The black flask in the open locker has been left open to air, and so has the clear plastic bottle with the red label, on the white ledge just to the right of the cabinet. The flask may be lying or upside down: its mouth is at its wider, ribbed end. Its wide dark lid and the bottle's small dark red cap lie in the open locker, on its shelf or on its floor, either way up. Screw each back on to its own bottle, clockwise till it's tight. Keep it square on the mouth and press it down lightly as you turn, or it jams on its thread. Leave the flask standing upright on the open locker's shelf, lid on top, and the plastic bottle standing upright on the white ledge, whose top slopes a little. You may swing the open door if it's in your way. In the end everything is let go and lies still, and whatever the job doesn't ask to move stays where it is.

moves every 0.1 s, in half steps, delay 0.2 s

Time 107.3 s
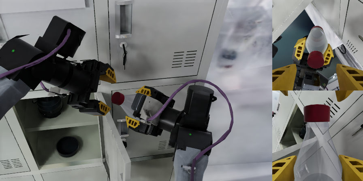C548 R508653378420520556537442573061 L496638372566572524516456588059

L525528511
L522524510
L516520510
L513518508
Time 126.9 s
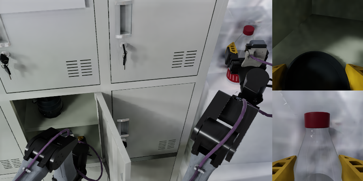C548 R595647438503472596599491494061 L444769423462530587591496542090

L499516490492502503500
L499514492494502502500
L499514492494502502500
L497512492494500502500
L497512492494500502500
L497512492494500502500
L497512492494500502500
L499512492494500502500
L497512492494500502500
L497512492494500502500
L497512492494500502500
L497512492
R500500500498500501533 L497512492494500502460
R500500500498500501533 L497510492494500502460
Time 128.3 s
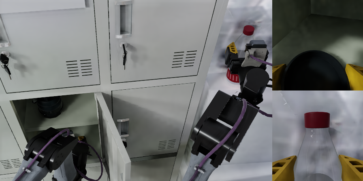C548 R595647438503472596599491494061 L444769423462531587591496541090

R500500500498500501528 L497514492492502503460
L499518490491502505460
L497516491491502505460
L496518489491500505471
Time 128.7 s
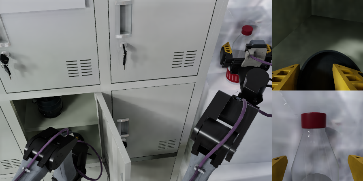C548 R595647438503472596599491494092 L444768424462530588591494541039

L494518487493500504486
L494516489493500504486
L494516489493500504486
L494510487493500504490
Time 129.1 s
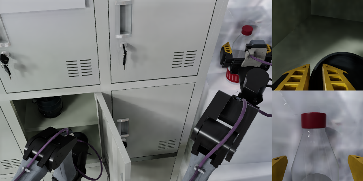C548 R595647438503472596599491494092 L444768424462530588591495541015

L495504485493500504490
R499498473494500502500 L496498482493500504490
R498496444490500501500 L497490484495500504490
R492490418487498500500 L498490486
R494470405490498495500 L497492491
R492464418493496492500 L497492492
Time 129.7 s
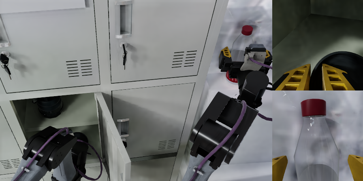C548 R595651435505478597600495494092 L444768423463532587591496540013

R487476435491494492500 L500492494
R485492448490494495500 L500492494
R487502454489494497500 L498492494
R488498458491494499500 L498492494
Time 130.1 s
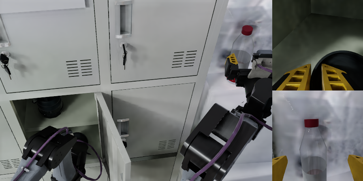C548 R596647422506481598599492492092 L444768423463532587591497540012

R488492464493494498500 L498492494
R487490468495494497500 L498492494
R487492473496494495500 L498492494
R489492474496494495500 L500492494
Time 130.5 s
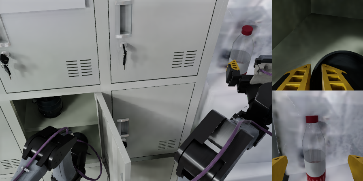C548 R595647417506486599599493493092 L444768423463532587591497540012

R491492473497496497500 L500492494
R491490472497496497500 L498492494
R488488477499496496500 L498492494
R489488485499494496500 L500492494
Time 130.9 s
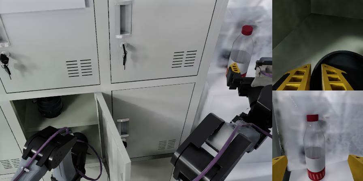C548 R595648414506488599600493493092 L444768423463532587591497540012

R490490489501494496500 L500492494
R491492490501496496500 L498492494
R492490490501496496500 L498492494
R492490490 L498492494
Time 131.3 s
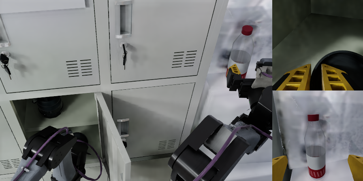C548 R595647413505489599600493494092 L444768423463532587591497540012

R493490492 L498492494
R494492496 L500492494
R496496499 L498492494
L498492494
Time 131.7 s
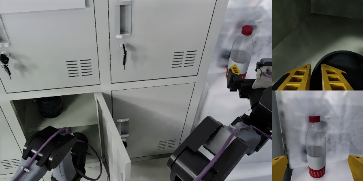C548 R594646412504489599600492495092 L444768423463532587591497540012

L498492494
L500492494
L500492494
L499492496501498502529
L498492494501498502529
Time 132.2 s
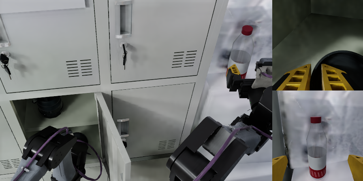C548 R594646411503489599600491496092 L444768423463532587591497540012

L499488496503498501522
L503488497
L504488499
L504488499
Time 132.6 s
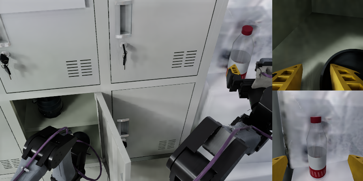C548 R594646411503489599600491496092 L443769422462533586591498541040

L504478499504500501540
L504468499504500501540
L508460493504502499534
L515454493504506499515
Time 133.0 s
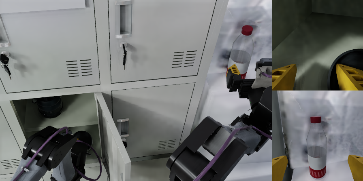C548 R594646411503489599600491496092 L443769422462534586591499541069

L532454487506518498508
L549456488509530497500
L560458484513534496500
L566460482516536497500
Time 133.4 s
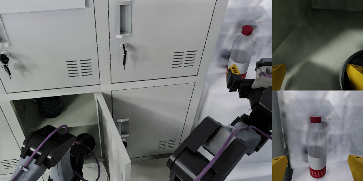C548 R594646411503489599600491496092 L443769417465538586593502537093

L567464480516532497500
L561468480516526497500
L548468486517518494500
L537476492517512494500
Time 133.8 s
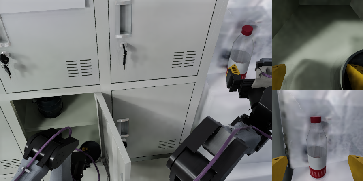C548 R594646411503489599600491496092 L450770412479540589597502522093

L531480498519508494500
L525478504520504491500
L521478508518504492500
L521480512518502492500
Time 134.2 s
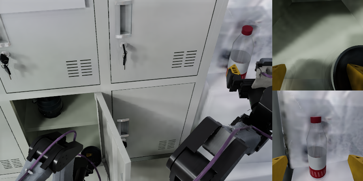C548 R594646411503489599600491496092 L453771408484541590599503516093

L521484514517502494500
L521490514517502494500
L523492513515502495500
L521492514513502496500
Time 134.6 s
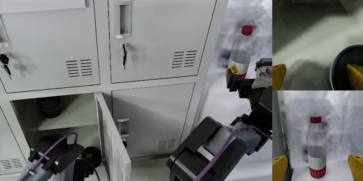C548 R594646411503489599600491496092 L454772408485539591599501515093

L522492516509502497500
L522492516508502497500
L521492514508502497500
L521492514508502497500
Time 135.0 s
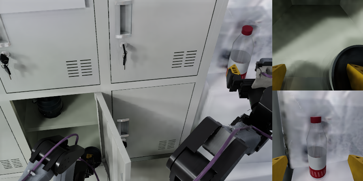C548 R594646411503489599600491496092 L454772408486537592599500516093

L521492514508502497500
L521492514508502497500
L521492514508502497500
L521492514508502497500
L521492514508502497500
L521492514508502497500
L521492514508502497500
L521492514508502497500
L513490521508502497500
L504486526508502497500
L499484534508502499500
L494480540508504499500
L492478547508504499500
L488474552508502499500
L482472559509498501500
L477468564509496503500
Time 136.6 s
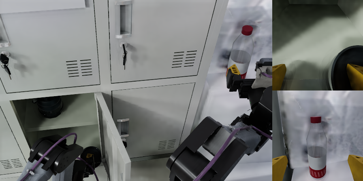C548 R594646411503489599600491496092 L454772409490538592599498512093

L473466570511494507500
L468466574511490509500
L458470564508488512500
L453474556506484513500
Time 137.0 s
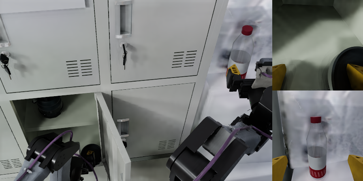C548 R594646411503489599600491496092 L455771413496537593600493507093

L451478548504484513500
L458480537504486513500
L461480536504486513500
L458480537504486513500
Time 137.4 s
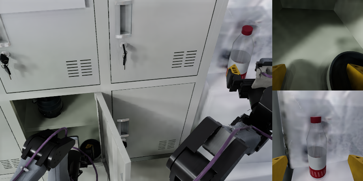C548 R594646411503489599600491496092 L454770419496536593600493507093

L459482535502486512500
L462482525502488512500
L468482519504488511500
L470482516504488511500
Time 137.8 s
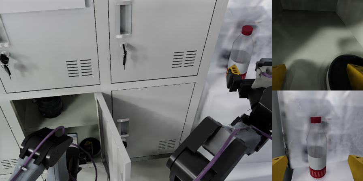C548 R594646411503489599600491496092 L452770422495536593599494508093

L470482516504488511500
L470482516504488511500
L470482516504488511500
L470482516506488511500
L470482516504488511500
L470482516504488511500
L470482516506488511500
L470482516506488511500
L470482516506488511500
L470482516506488511500
L477478514495488510500
L485476511486488509500
L489482510482488508500
L492482507482488504500
